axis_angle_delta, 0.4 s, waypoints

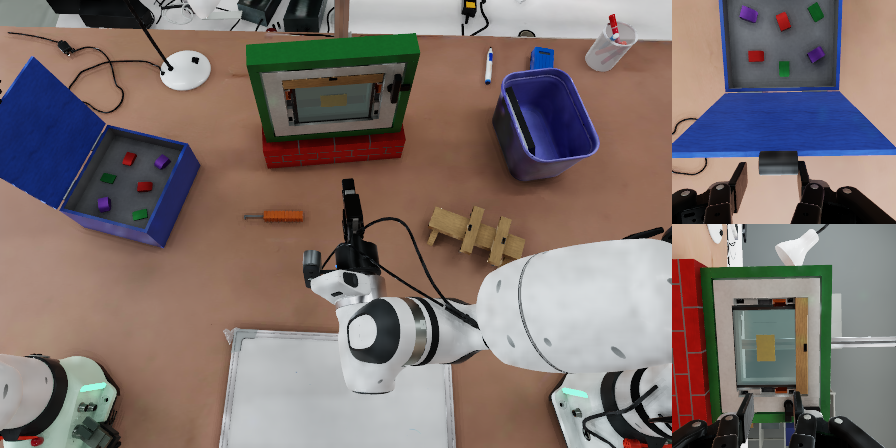R 354 -21 233, 99 11 0, 0 0 100, 38. L 491 624 334, 1 1 -100, -97 25 -1, 46. Camera 0 2 927, 38 0 -93, 1 -100 1

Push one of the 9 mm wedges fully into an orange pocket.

right position: 0.0 0.0 0.0; rotation: 0.33 0.68 0.66 0.2; gripper: 3.8
left position: -1.9 -4.0 3.0; rotation: -0.69 0.58 0.43 1.4; gripper: 4.7
